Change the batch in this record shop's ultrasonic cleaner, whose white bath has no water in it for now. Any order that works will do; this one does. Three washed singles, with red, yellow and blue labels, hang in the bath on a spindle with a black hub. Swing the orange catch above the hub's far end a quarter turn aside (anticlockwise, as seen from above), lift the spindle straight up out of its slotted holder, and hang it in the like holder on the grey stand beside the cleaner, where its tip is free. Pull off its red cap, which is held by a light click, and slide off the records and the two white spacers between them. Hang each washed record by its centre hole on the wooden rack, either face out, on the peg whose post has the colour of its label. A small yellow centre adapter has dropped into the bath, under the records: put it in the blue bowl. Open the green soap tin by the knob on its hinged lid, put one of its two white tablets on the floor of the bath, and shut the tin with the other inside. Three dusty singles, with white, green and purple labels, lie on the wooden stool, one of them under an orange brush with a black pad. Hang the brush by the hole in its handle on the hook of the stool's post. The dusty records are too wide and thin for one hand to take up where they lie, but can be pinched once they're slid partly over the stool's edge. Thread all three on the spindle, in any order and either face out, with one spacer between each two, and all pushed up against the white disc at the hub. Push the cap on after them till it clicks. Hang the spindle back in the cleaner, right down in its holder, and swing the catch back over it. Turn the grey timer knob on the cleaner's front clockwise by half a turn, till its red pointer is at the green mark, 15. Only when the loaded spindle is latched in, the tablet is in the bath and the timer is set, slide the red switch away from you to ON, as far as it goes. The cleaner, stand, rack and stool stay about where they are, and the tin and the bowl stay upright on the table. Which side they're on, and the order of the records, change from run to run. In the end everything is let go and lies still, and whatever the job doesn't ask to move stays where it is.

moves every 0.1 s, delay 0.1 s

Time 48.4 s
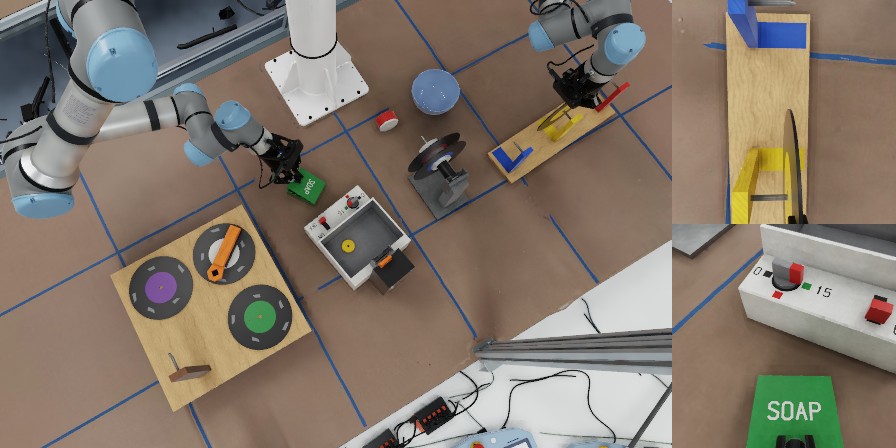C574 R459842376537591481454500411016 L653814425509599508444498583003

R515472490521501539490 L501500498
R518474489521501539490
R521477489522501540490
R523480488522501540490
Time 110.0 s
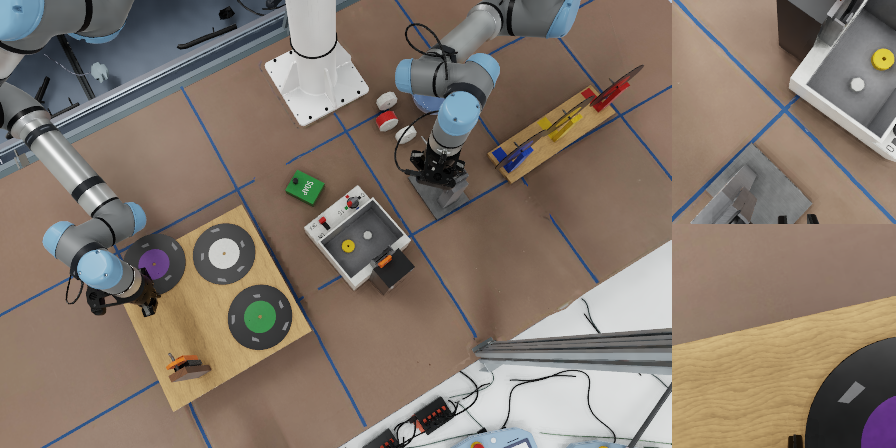C574 R365830289501600497471504595000 L542799361502600495402503519017

L402519439498470500500
L406525436497470500500
L410530433497470501500
L415539436498474501500
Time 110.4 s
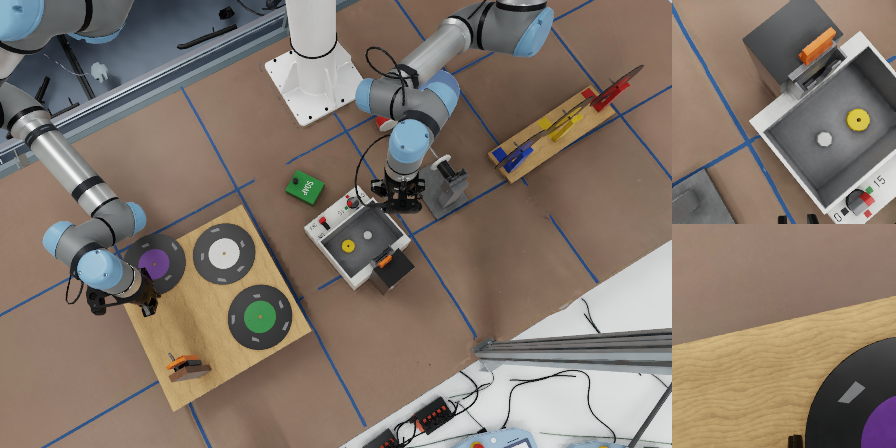C574 R365830289501600497471504595000 L519804345504600494400503494017

L420547439498477501500
L433565455499484500514
L445580469499490500514
L463577484500495500527
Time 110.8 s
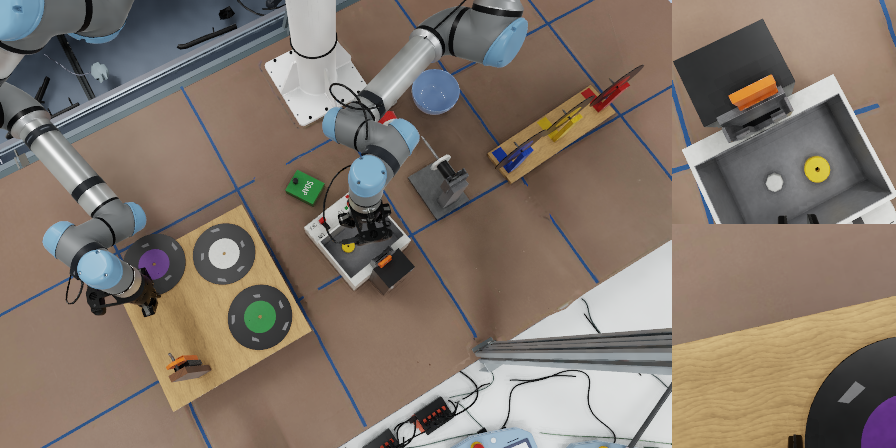C574 R365830289501600497471504595000 L501817331504600493403503476017

L476570495500498500526
L486549501500499500520
L492531502500500500518
L495517502500500500507
